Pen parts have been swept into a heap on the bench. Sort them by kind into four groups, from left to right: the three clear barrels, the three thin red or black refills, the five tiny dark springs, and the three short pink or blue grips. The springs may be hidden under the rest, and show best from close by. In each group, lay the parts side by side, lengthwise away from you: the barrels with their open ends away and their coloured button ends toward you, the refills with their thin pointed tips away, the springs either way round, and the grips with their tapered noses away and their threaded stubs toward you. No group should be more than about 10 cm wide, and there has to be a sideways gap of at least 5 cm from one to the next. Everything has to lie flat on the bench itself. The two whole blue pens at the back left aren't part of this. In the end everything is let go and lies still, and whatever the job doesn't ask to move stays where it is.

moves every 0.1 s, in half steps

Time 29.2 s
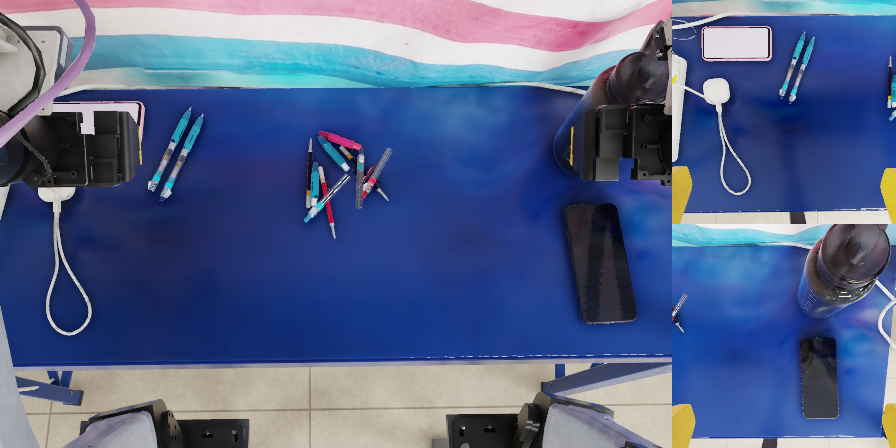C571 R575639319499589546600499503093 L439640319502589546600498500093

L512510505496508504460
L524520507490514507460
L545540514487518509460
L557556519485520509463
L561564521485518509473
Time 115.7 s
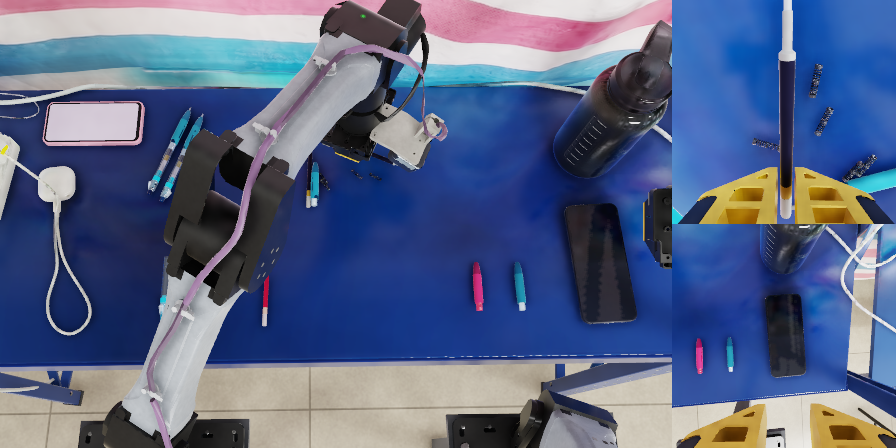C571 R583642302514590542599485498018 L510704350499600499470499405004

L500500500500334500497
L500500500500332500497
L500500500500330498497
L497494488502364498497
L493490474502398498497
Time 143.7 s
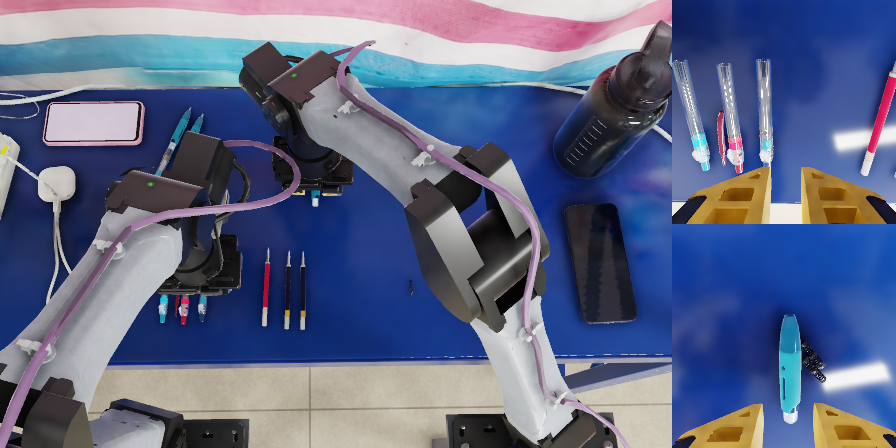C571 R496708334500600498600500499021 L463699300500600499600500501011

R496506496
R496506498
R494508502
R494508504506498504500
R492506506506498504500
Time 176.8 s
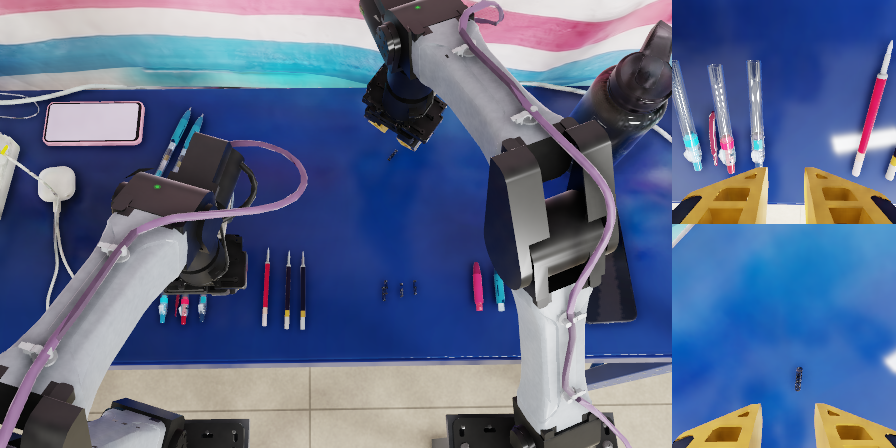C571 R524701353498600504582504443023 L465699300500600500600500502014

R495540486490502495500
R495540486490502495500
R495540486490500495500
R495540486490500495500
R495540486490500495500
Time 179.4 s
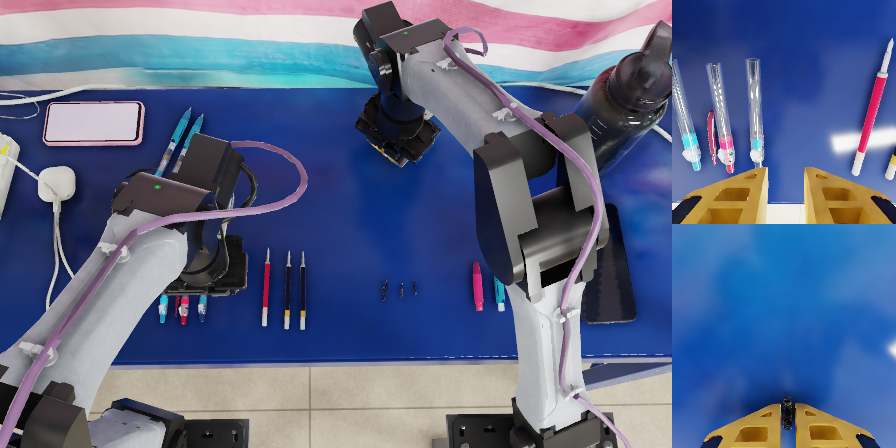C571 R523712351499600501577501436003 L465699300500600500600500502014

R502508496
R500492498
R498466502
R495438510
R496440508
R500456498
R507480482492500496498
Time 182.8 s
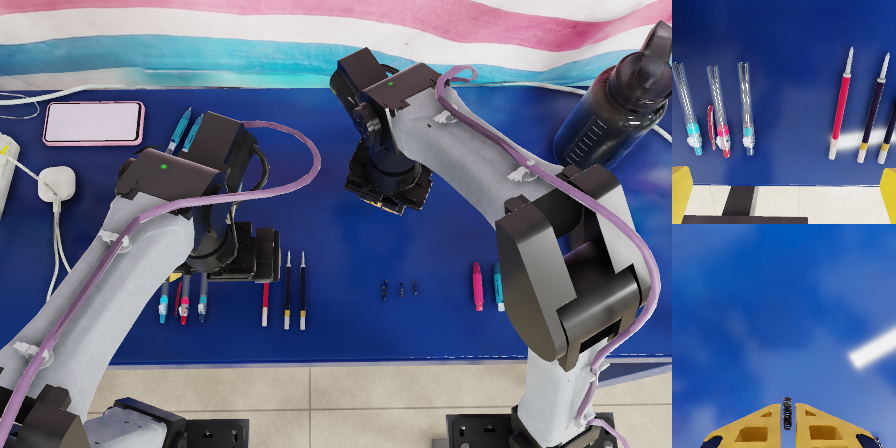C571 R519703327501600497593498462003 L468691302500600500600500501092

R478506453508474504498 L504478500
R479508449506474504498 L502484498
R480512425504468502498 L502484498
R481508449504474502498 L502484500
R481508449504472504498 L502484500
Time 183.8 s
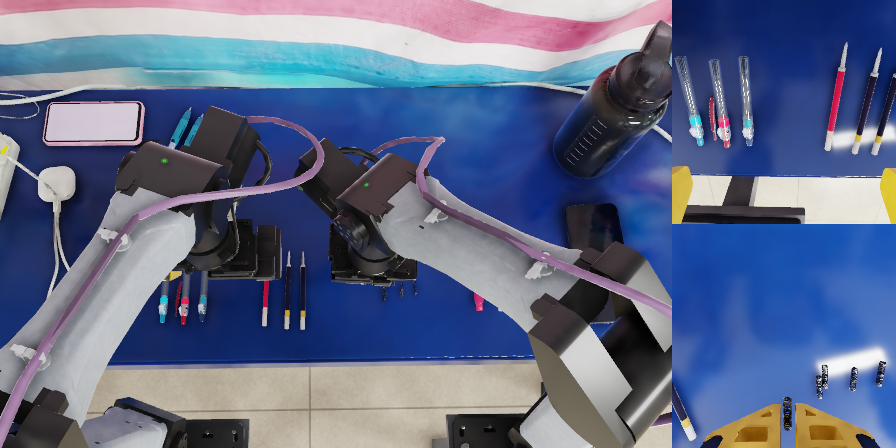C571 R514702303500600499600500497003 L469689302500600499600500502092

R496544492502482502498
R500546498504490502498
R500542498504494502498
R500540498504494502498
R500536500502494502498
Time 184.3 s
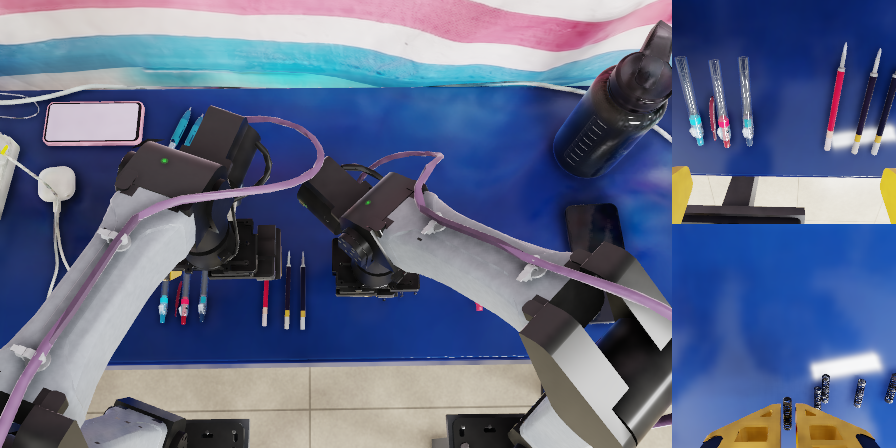C571 R515708301500600499600500501003 L469689302500600499600500502092

R498532500502494502498
R498530500
R500530498
R500528498
R500524498502496500514
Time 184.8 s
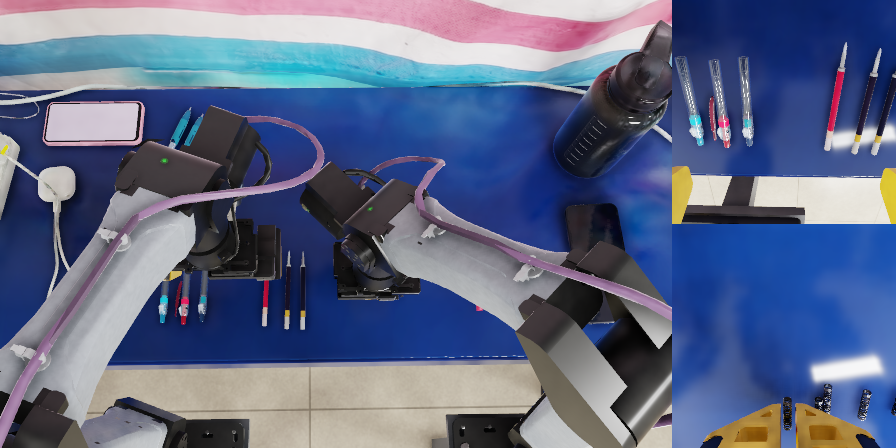C571 R515710301499600500600501502004 L469689302500600499600500502092

R498520500500498500508
R500518498500498500505
R500516498
R500506500
R500494498
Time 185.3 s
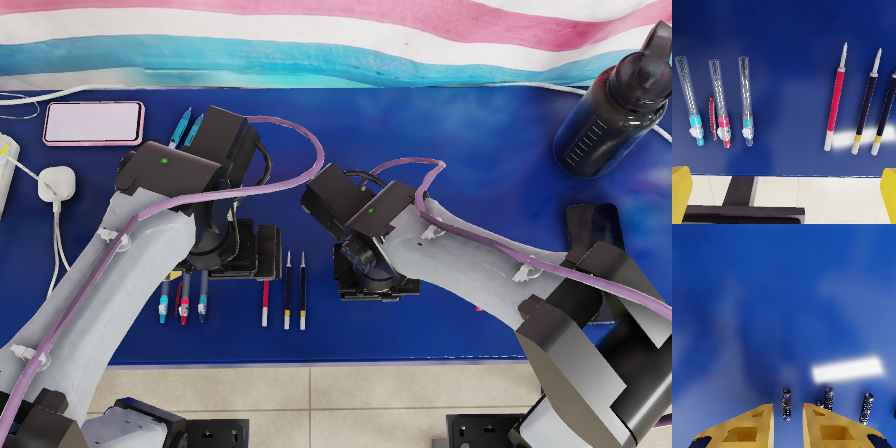C571 R515710301499600500600501502010 L469689302500600499600500502092

R500472498
R500450500
R508424500500498500540
R518408501500498500540
R524426497498498496540
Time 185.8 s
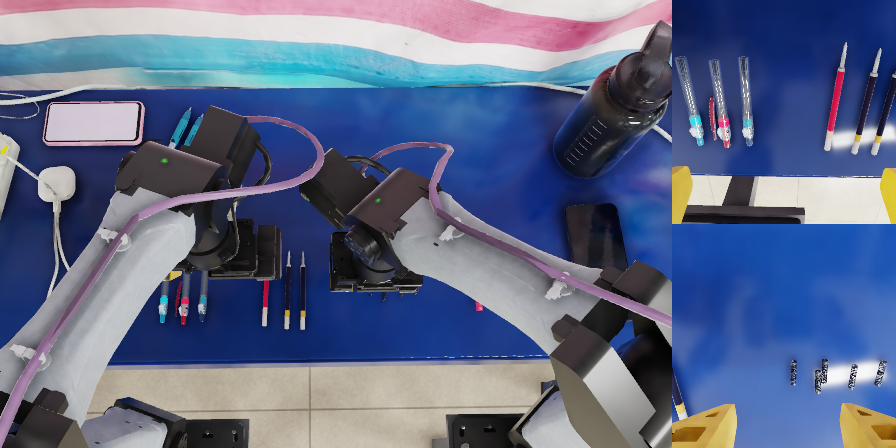C571 R515700302496600503600504503054 L469689302500600499600500502092

R546436494494498494540
R566444496492498492535
R574444498492500494516
R574456500494498496500
R566474500496496496500
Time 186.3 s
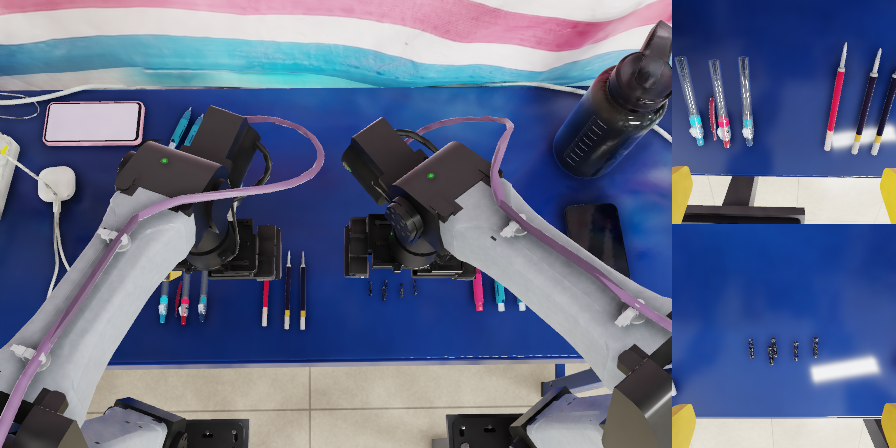C571 R525690303497600502600503500092 L469689302500600499600500502092

R560490497494494496500
R548498495494494496500
R543504490492494494500
R539508486492494494500
R537508486492496496500
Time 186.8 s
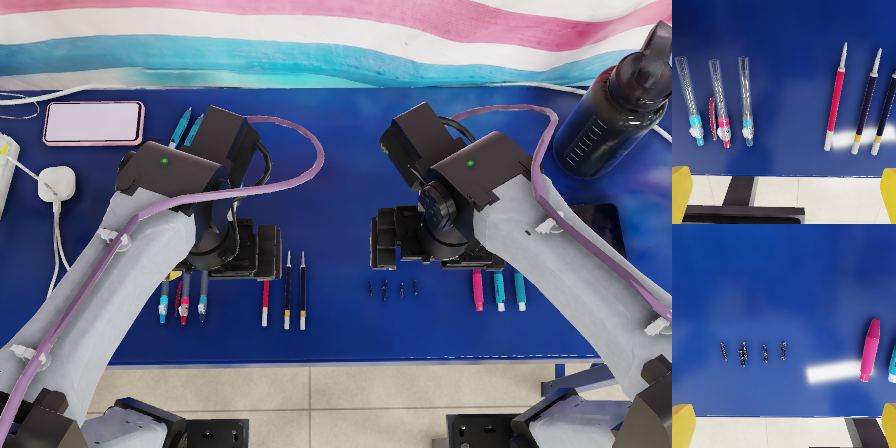C571 R532688305498600503600502501092 L469689302500600499600500502092

R535506488492498496500
R533504490494498496500
R525506487494496496500
R525506487494498496500
R527506487494498496500
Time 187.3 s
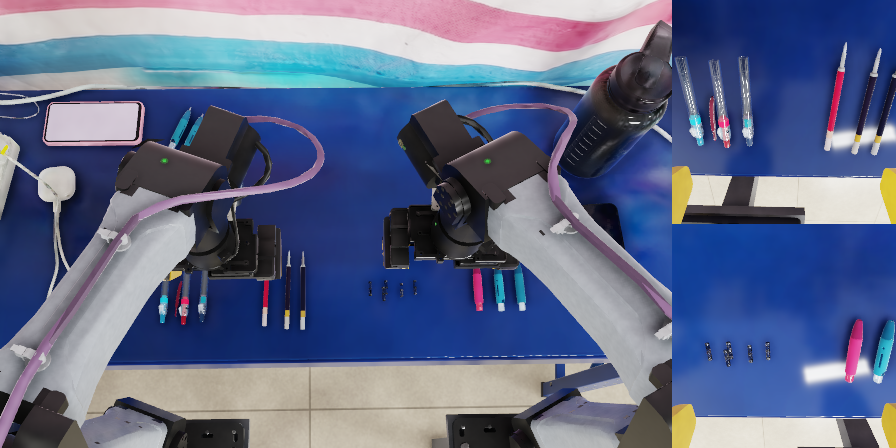C571 R536688305498600503600502502092 L469689302500600499600500502092

R525506487494500496500
R521506487492498496500
R515506487492498496500
R513506487494498496500
R513506487494500496500
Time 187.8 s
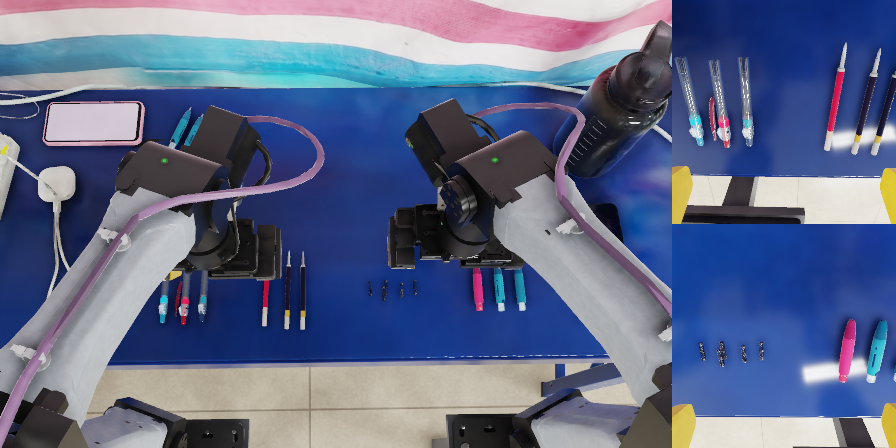C571 R537688305498600502600502502092 L469689302500600499600500502092

R513506487494500498500
R511506489494500498500
R508502492
R502500496
hold
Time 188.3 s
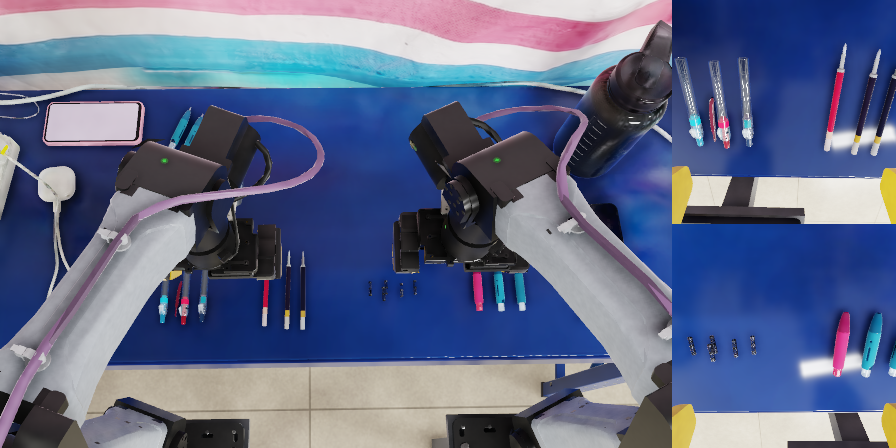C571 R538689304499600500600501502092 L469689302500600499600500502092

hold
hold
hold
hold
hold
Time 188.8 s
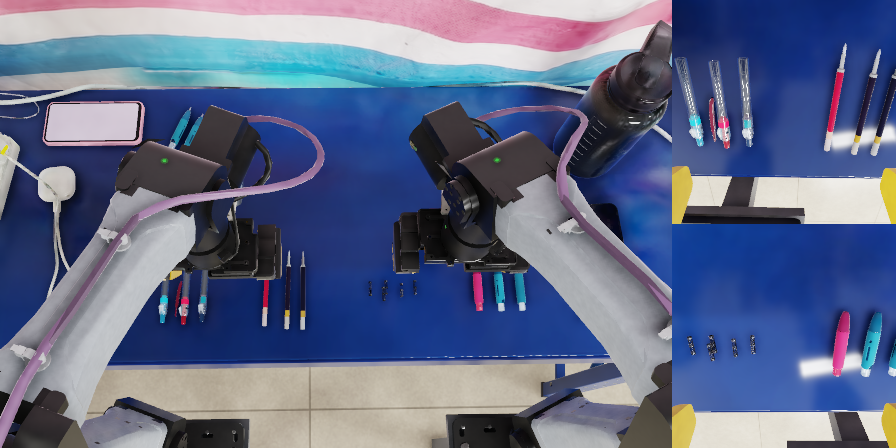C571 R538689304500600500600500502092 L469689302500600499600500502092

hold
hold
hold
hold
hold
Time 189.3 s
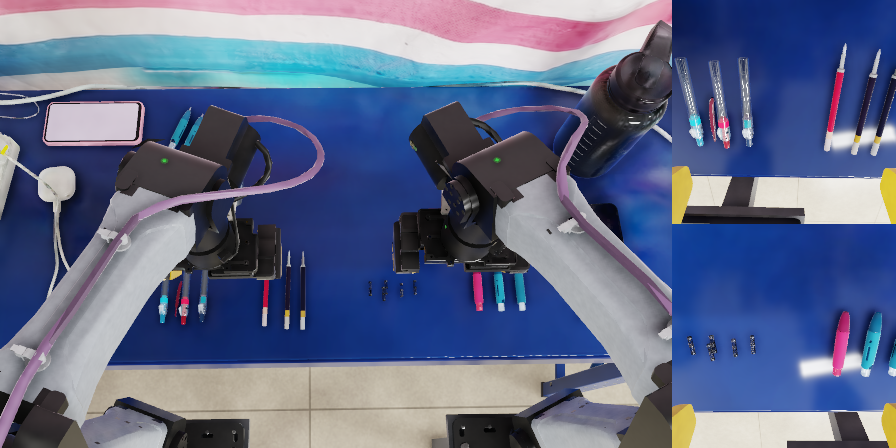C571 R538689304500600500600500502092 L469689302500600499600500502092

hold
hold
hold
hold
hold
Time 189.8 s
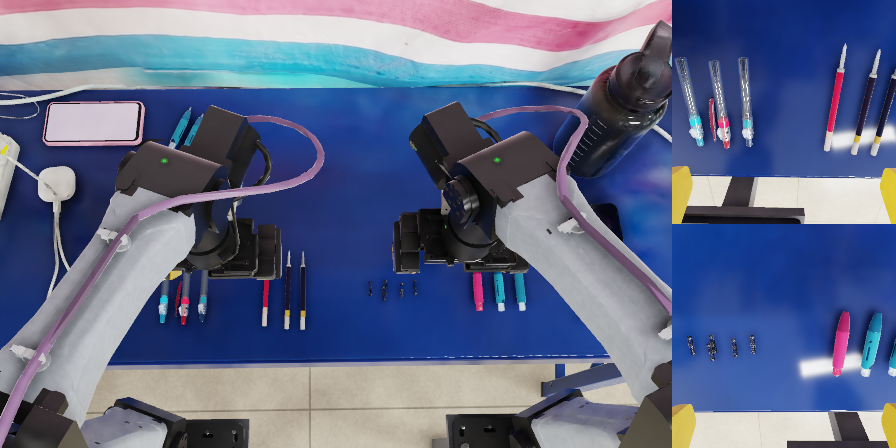C571 R538689304500600500600500502092 L469689302500600499600500502092

done
